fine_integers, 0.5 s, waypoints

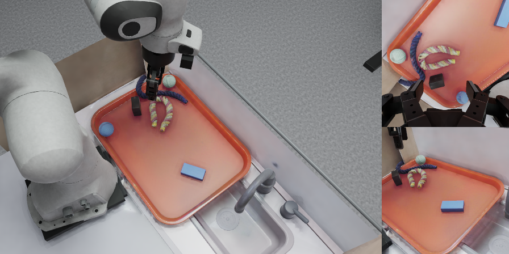R 249 94 163, -15 4 -99, -60 -80 6, 66. Camera 74 -398 845, 25 43 -87, 87 -49 0
24890,9424,16297,29605,-9920,-2499,6605

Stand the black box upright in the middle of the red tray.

21292,14525,7673,31071,-5761,-4062,6600
